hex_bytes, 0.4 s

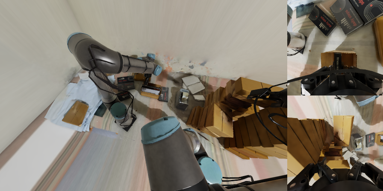R 584 346 220, 25 88 40, -85 0 53, 87. L 26 647 612, -12 96 -26, 21 28 94, 24. Camera 760, 0 80 60, 100 0 0

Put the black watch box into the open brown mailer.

80080080080080080001A7FB82884792480E7F4FF6
